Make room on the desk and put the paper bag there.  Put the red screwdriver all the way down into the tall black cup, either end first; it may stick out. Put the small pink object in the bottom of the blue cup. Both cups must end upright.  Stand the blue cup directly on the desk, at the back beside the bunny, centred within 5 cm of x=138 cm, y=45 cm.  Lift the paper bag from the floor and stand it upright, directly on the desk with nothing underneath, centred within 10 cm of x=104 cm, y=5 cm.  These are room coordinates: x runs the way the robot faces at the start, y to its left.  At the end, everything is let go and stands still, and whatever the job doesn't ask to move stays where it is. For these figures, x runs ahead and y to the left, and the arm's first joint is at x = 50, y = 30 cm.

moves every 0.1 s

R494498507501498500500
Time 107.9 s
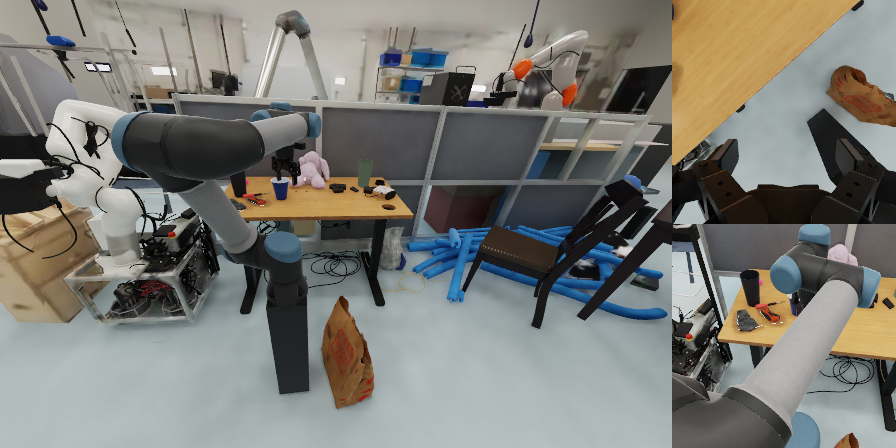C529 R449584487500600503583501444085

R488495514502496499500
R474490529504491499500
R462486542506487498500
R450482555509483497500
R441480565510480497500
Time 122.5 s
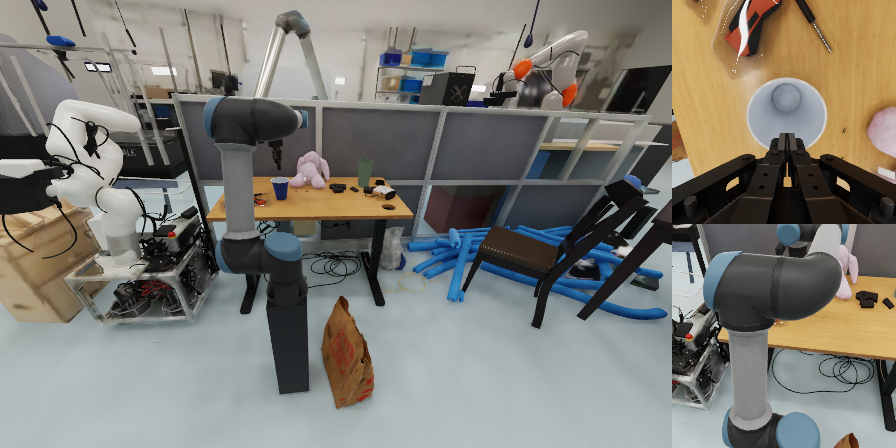C529 R426588557507600500498500600001

R483504512501503505540
R465507524502506512540
R450508535502508517540
R435511545503511523540
R424512553503513527529
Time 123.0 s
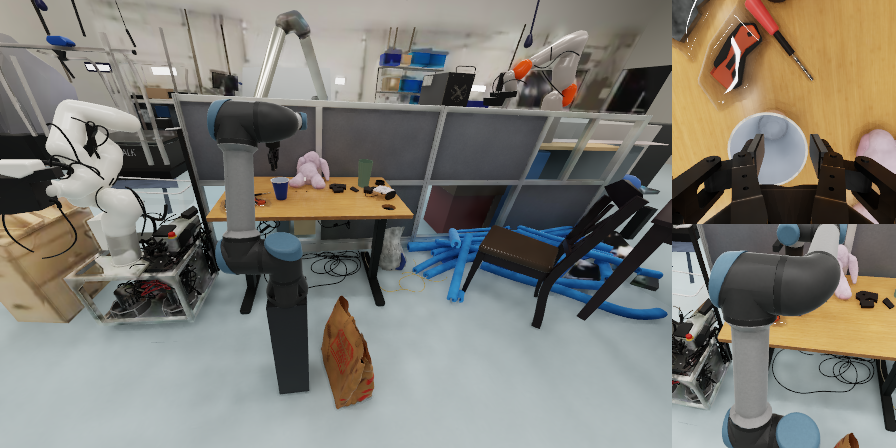C529 R417590563497600501503499600041

R418513557504514529517
R415513559504514531517
R421512555503513528507
R428510550503512526500
R441508540502509521500
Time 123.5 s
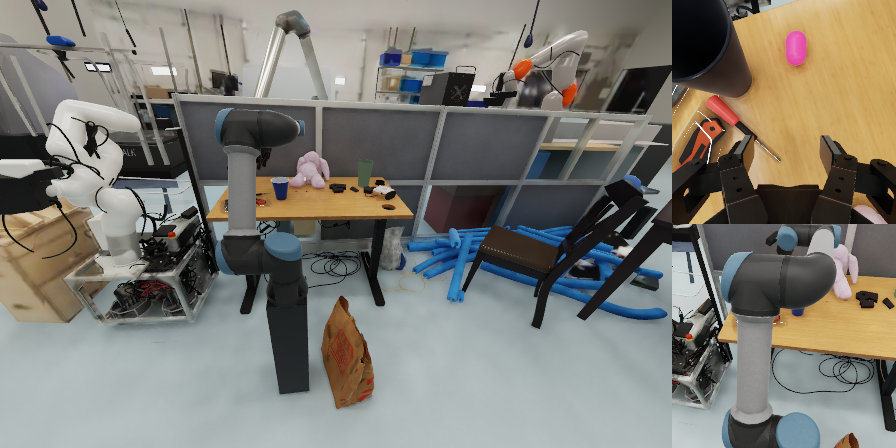C529 R392595581467594508519499598058

R453506532502507517500
R466504523502505512500
R476503516501504509500
R484501510501502506500
R490501506501501503500
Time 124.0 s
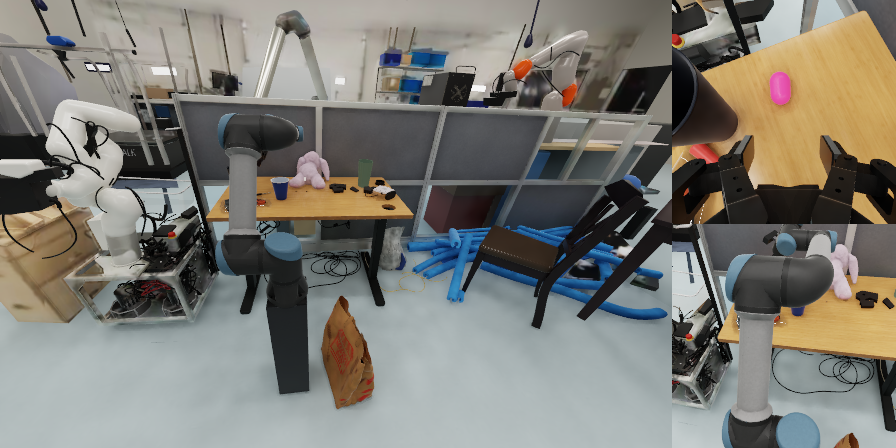C529 R382596588456589511525500597058

R494500503
R496500502
R497499501
R498499501
R498499501
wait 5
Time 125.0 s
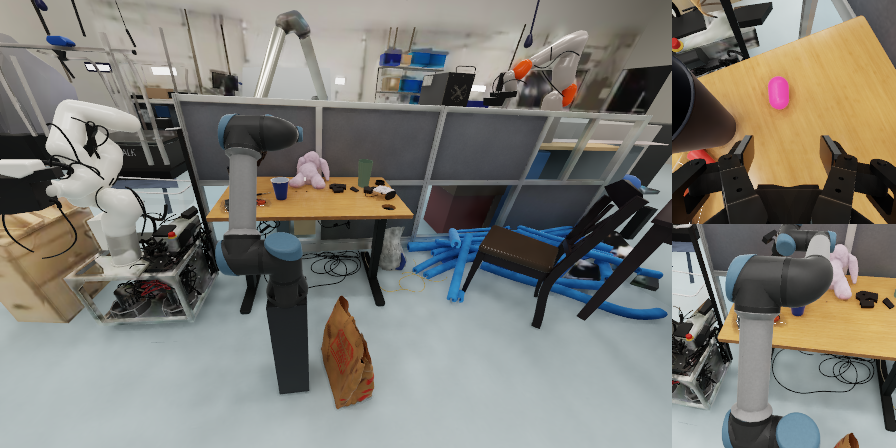C529 R381596589455588512525500597058

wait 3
R494508501498500503500
R487515502497499506500
R473530504493498512500
R461542506491496517500
R453554507490496520500
R449561507489495520500
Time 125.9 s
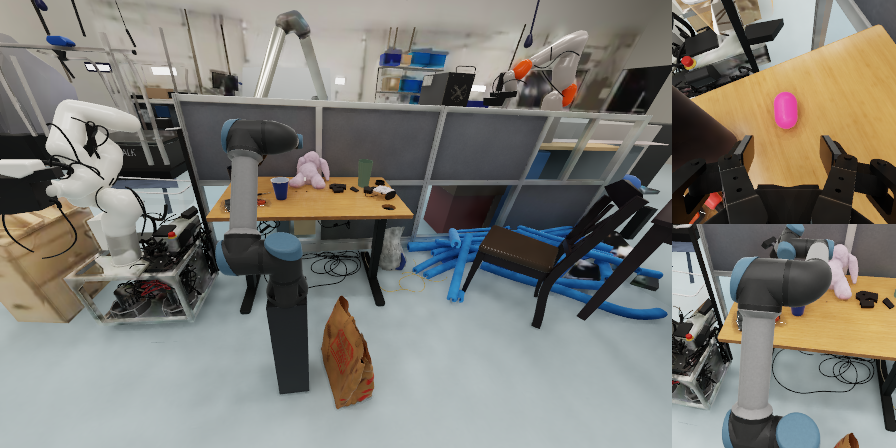C529 R372605590444582505522509597058

R456562505492496516500
R463560503494497511500
R473550502497499506500
R481541500498499503500
R487531499
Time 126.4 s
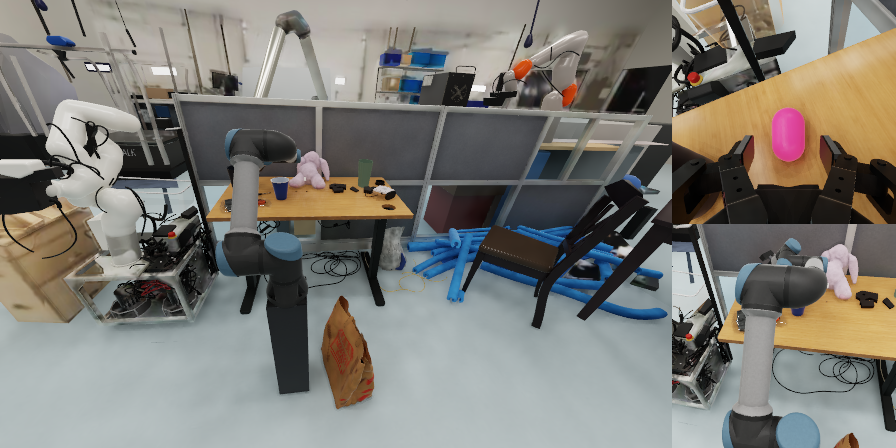C529 R361621592434576499518517597058

R492523499
R495515499
R497510499
R499506498
R500504498
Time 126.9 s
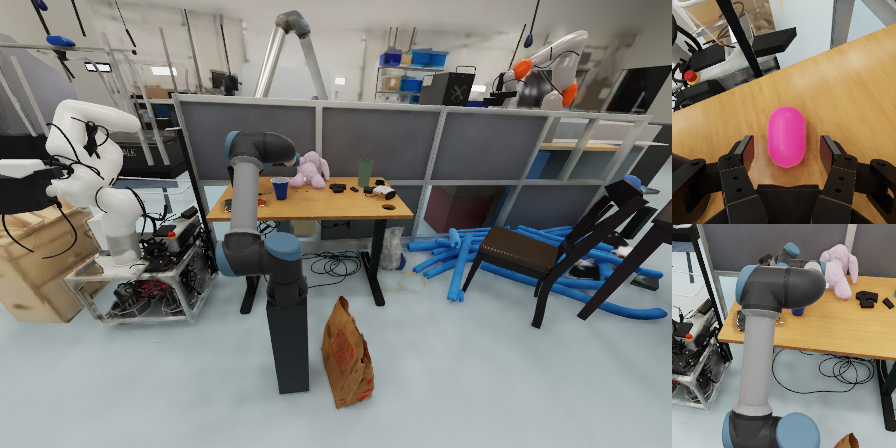C529 R360625592434575498518518597058

R500503498
R500503499
R500503499
R500502499
R500502499
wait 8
R500500500500500500460
R500500500500500500460
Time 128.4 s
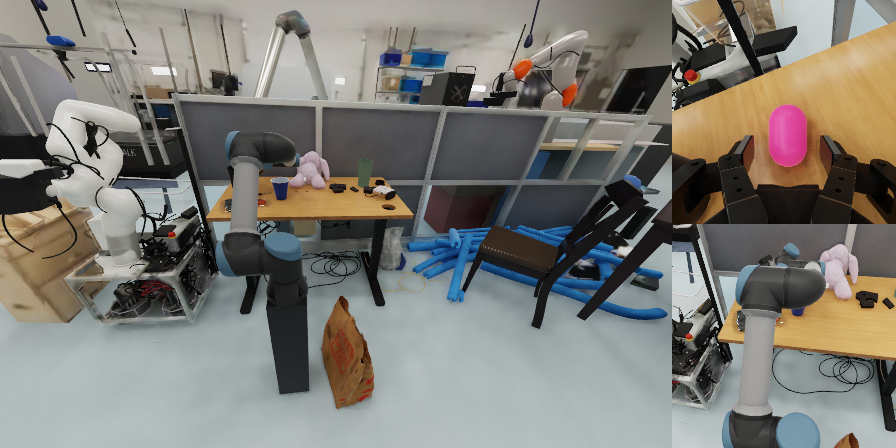C529 R360626591434575498518518597058

R500500500500500500460
hold
R499500501500500500460
R499500501500500500468
R503489500500500500468
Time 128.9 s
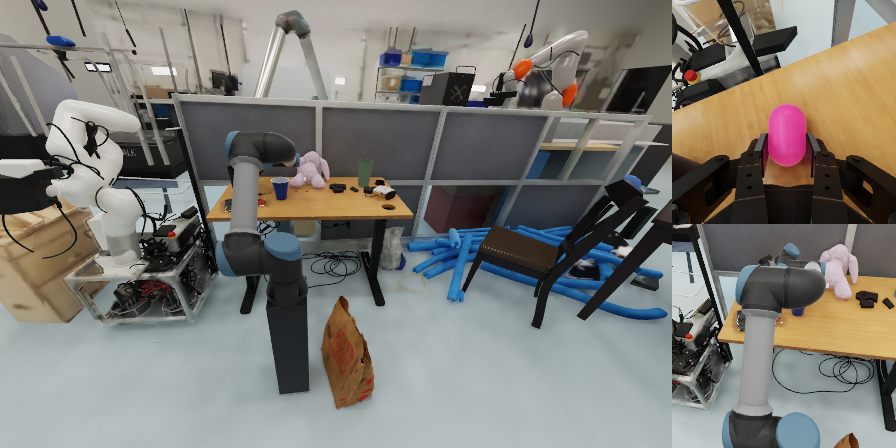C529 R360626591434575498518518597032

R507479500500500500468
R519458496501500497490
R530439493502499494490
R547427484503497487490
R561420476504494481490
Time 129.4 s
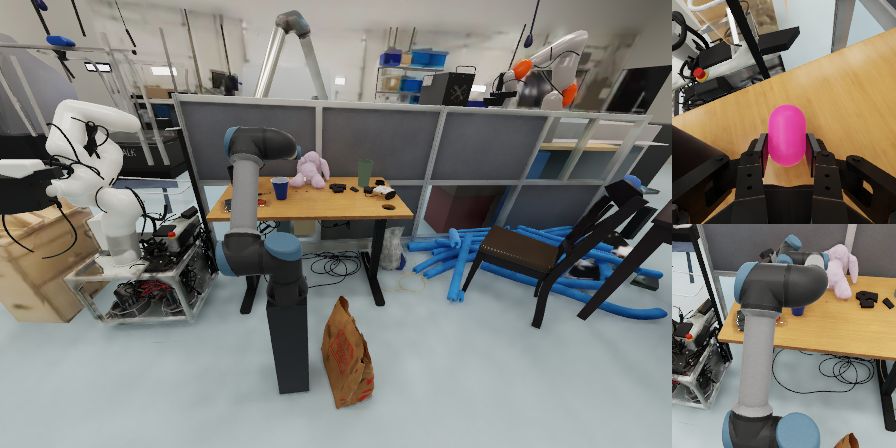C529 R365615589438578497517517597032

R572421467504492475490
R580424461505491471490
R588432455505490468490
R593440451505490466490
R598453448505489465490
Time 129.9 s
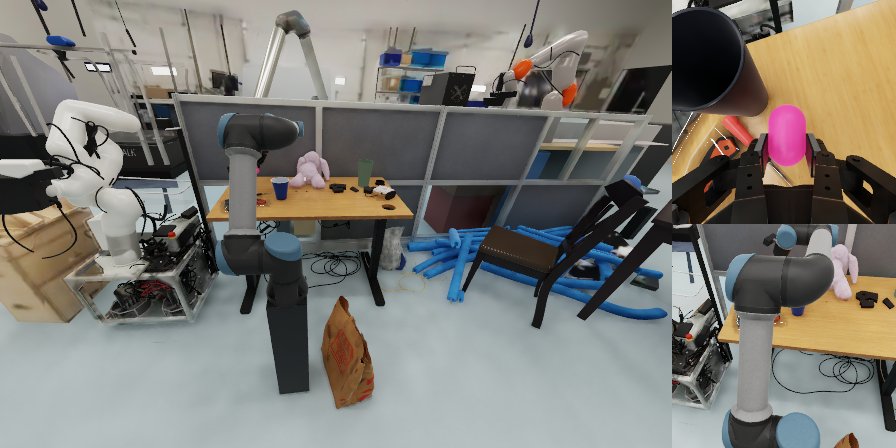C529 R388596577464593496512509599032

R601465446505489464490
R597477448505490467490
R591487451504491470490
R575493460503493475490
R561496467503494480490
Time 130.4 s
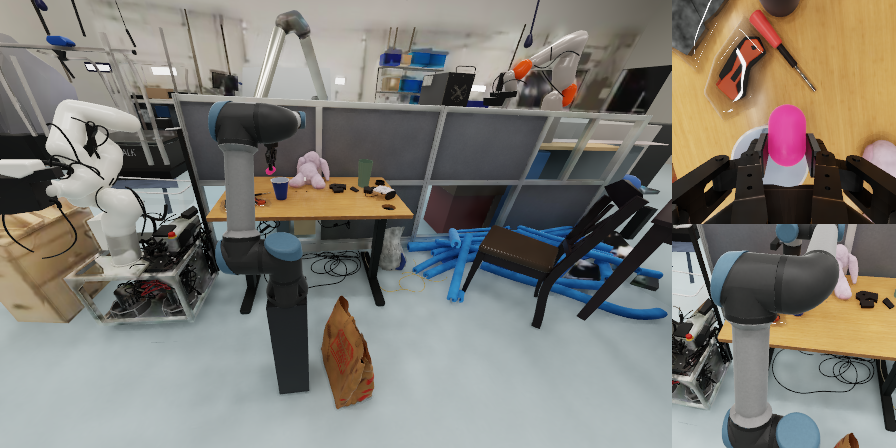C529 R415590562497600498503502600032

R545497477502496486490
R532497484502497490490
R521497490502498494490
R513496494501499496490
R509496497
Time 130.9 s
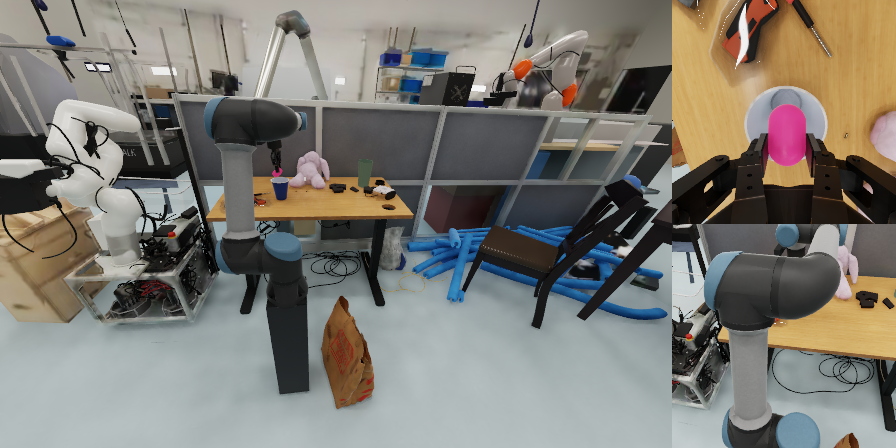C529 R424590557507600499500501600032

R506496499
R505496499
R504496500
R503496500
R503496500
R503496500
R503496500
R503496500
R503496500
